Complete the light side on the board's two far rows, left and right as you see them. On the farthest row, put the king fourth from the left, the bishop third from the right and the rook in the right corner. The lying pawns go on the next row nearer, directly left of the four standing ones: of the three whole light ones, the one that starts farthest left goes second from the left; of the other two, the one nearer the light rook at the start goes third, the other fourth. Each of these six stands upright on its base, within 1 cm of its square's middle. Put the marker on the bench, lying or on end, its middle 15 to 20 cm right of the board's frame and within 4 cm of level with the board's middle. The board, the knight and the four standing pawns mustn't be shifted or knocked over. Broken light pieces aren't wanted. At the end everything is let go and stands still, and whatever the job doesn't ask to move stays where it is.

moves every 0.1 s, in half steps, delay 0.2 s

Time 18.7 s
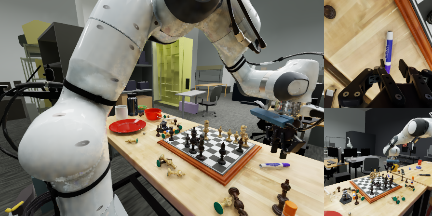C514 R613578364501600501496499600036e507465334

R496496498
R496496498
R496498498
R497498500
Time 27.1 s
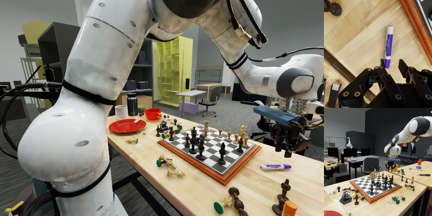C514 R615575362503600501496499600035e506464333

R493500507
R491506503
R493512498
R493514498
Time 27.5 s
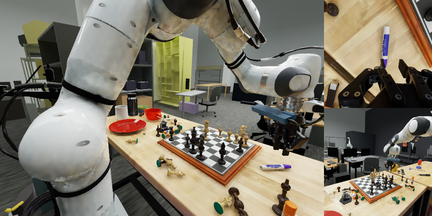C514 R614574364503600501496499600035e505464334

R493514498
R493514498
R493512498
R493512498
R493510498
R496508498
hold
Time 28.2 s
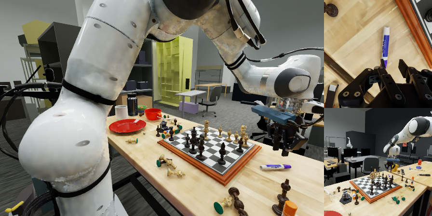C514 R614575364503600501496499600035e506464334

hold
hold
R503496500
R503496500
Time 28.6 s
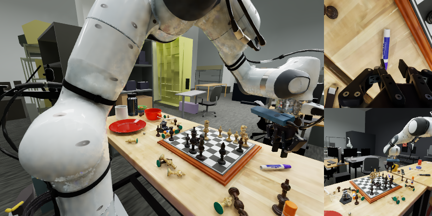C514 R613576364501600501496499600035e506464334

R503496500
R503496500
hold
hold
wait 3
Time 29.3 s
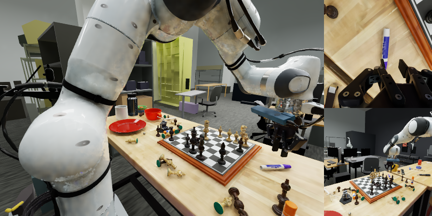C514 R614576364501600501496499600035e506465334

R497526494
R493546490499500501500
R493550490
R493556490
R497550491
R497546491501500499500
R499532493
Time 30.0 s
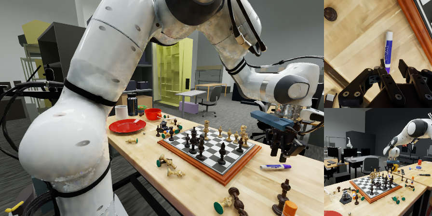C514 R612581363499600499496501600035e508466335

R500528494
R503524497
R503524500503498494500
R503526500503498494500
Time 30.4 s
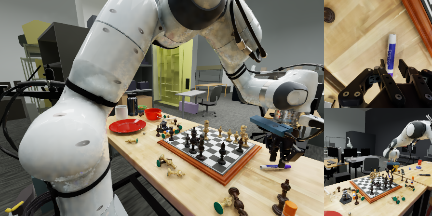C514 R612586362498600498496502600035e509468336

R503528500503498494500
R500528500
R500522500
R499516501
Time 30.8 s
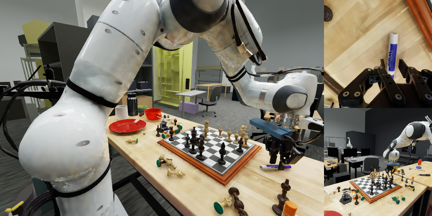C514 R612589362498600498496502600035e510469336

R499510501504498496500
R500508503504498496500
R500506503504498496500
R500506503504498496500
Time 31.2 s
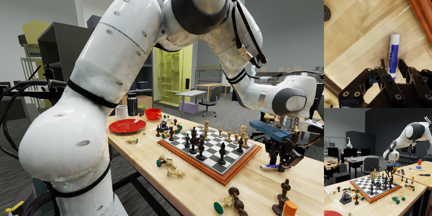C514 R612591362498600498496502600035e511470336

R497506503
R496504501
R494502503
R494502503
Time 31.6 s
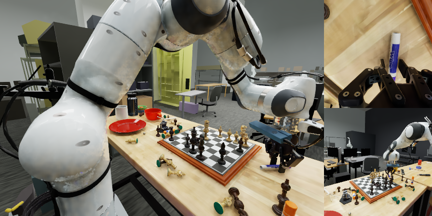C514 R613591362500600498496502600035e511470336

R493502501
R493502501
R493502501
R493502501
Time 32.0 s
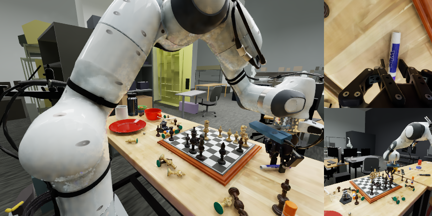C514 R613591362501600499495501600035e511470336

R493500501501500501465
R496500501501500501465
R496502498499500501468
R499502493499500501479
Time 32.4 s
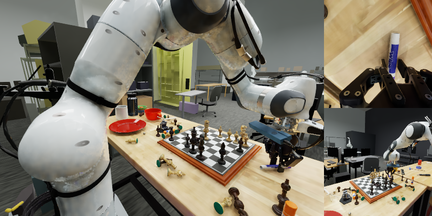C514 R612591362500600500496500600027e511469336

R500502492499502501483
R500502492499502501484
R500502492499500501484
R500502492
R502502493
R500502494
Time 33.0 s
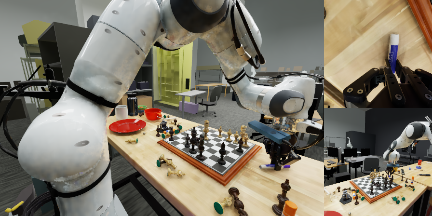C514 R612591363500600501496499600017e510469336

R500502497
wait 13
R500490497
R500478497
R502454496
R504430493
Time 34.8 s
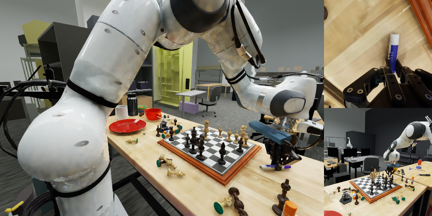C514 R612591362500600500496500600017e511469336

R518426469500502497490
R528426446
R533438433
R534458429
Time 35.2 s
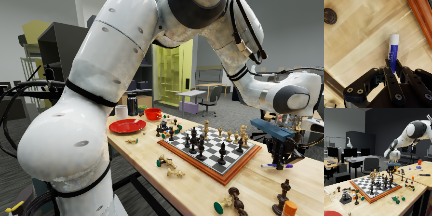C514 R611587359498600500496500600017e509467334

R533472439
R531480451
R529484467
R528486477
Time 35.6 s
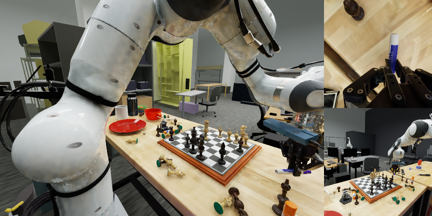C514 R614584346498600500497500600017e509466330

R527488485
R527488488
R528486495503502494490
R528490498503502494490
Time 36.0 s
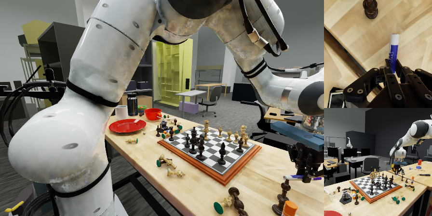C514 R615585340498600499497501600017e510466328

R530492502503502494490
R528496504502500493490
R530496505502500493490
R531494509503500492490
